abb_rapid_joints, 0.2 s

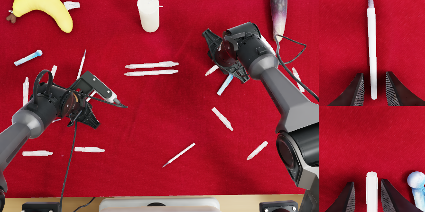R joints 15 134 -93 -3 54 72, 417 -176 14, -1 1 -100, -79 -61 1, 26. L joints -18 116 -56 3 36 21, 299 208 14, -2 1 -100, -67 -75 1, 21. Camera 257 -10 853, 5 0 -100, -2 -100 -1
T_ROB_R: MoveAbsJ [15.4,134.3,-93.0,-2.7,54.1,71.6], vmax, fine, tool0;
T_ROB_R: g_MoveTo 25.7;
T_ROB_L: MoveAbsJ [-17.9,115.7,-55.7,3.0,36.3,20.6], vmax, fine, tool0;
T_ROB_L: g_MoveTo 20.6;

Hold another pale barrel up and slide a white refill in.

T_ROB_R: MoveAbsJ [15.4,134.2,-92.5,-3.1,54.3,72.4], vmax, fine, tool0;
T_ROB_R: g_MoveTo 0.0;
T_ROB_L: MoveAbsJ [-17.9,115.7,-55.5,2.9,36.0,20.1], vmax, fine, tool0;
T_ROB_L: g_MoveTo 0.0;
